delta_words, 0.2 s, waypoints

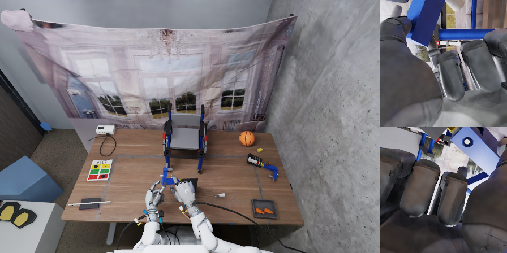R -60 1012 501, -41 56 72, -10 76 -64, 47, tips -59 -128 236, -55 -185 236, -25 -138 135, -4 -141 131, 14 -147 123. L -110 1012 497, 71 -27 65, -42 57 71, 23, tips -59 147 219, -60 181 221, -30 148 123, -9 149 120, 11 155 112. Camera 1244, 3 74 67, 100 -3 0

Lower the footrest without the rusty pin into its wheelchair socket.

R right 15 up 29 near 19 tipnear 1 open 4t500500500i500500500m500500500 L up 1 tipaway 0 close 23i500500500
